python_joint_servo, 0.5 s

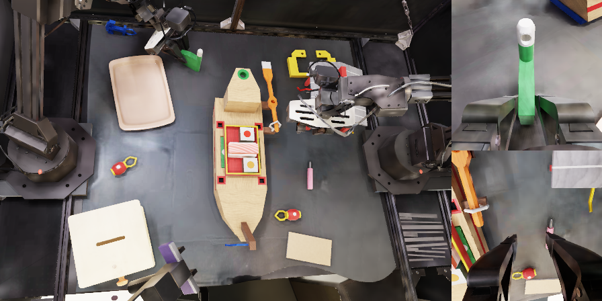R joints -8 -1 22 -3 73 91, 43 -153 132, 6 -8 -100, -11 -99 7, 33. L joints 63 31 11 125 -67 -53, 303 140 27, -39 -66 -65, -85 52 -1, 15. Camera -255 197 861, 31 -18 -93, -4 -98 18
right.servo_j([-0.133, -0.025, 0.381, -0.051, 1.278, 1.583])
right.gripper.move(0.033)
left.servo_j([1.103, 0.545, 0.190, 2.177, -1.167, -0.920])
left.gripper.move(0.015)

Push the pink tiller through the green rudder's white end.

right.servo_j([0.177, -0.042, 0.545, -0.164, 1.172, 1.959])
right.gripper.move(0.034)
left.servo_j([1.106, 0.547, 0.191, 2.180, -1.165, -0.932])
left.gripper.move(0.000)
